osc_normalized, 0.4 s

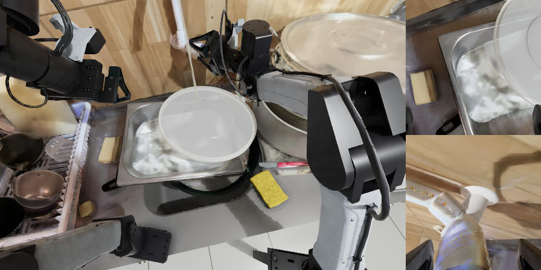R 508 112 391, 42 90 -4, 33 -20 -92, 69. L 270 271 448, 45 -1 -89, 0 -100 1, 98. Camera 34 -4 716, 50 15 -86, 15 -98 -9

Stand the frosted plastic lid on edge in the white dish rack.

[-0.049, -0.114, 0.002, -0.001, 0.003, -0.006, -0.43, -0.060, -0.112, -0.202, -0.382, 0.029, 0.156, -0.74]
